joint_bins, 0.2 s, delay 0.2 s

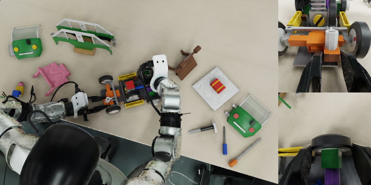R joints -57 -17 13 31 27 57 27, 397 -18 34, 45 63 -63, 57 -75 -33, 52. L joints -44 71 -101 -4 -53 -46 6, 241 75 29, 58 -78 -25, -80 -60 1, 24. Camera 55 -128 928, 28 11 -95, 36 -93 0

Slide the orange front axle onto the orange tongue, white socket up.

128 128 128 129 128 128 129 33 127 130 129 128 125 128 124 25
